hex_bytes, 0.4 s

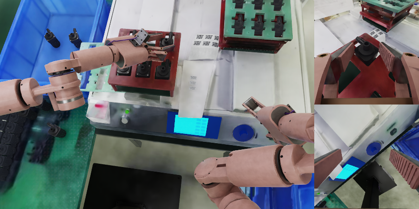R 239 620 157, 5 96 29, 62 19 -76, 81. L -17 575 400, 66 54 52, 62 0 -78, 49. Camera 875, -7 94 33, 100 7 0

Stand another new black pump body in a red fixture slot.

8008008008008008000007EB8067FA8197FD7EB3FC
